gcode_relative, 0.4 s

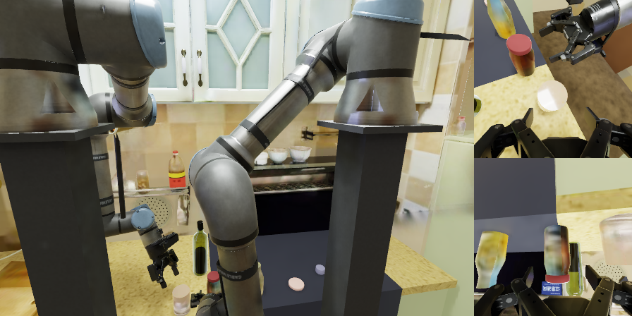R 324 23 96, 90 -12 -41, 13 99 0, 88. L 371 183 128, -35 -39 -85, -89 43 17, 87. Camera -435 53 815, 96 -16 -23, -16 -99 0

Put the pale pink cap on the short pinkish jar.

T2 G91 G1 X-0.3 Y3.3 Z-0.2 A-0.8 B0.2 C0.8 S87.1
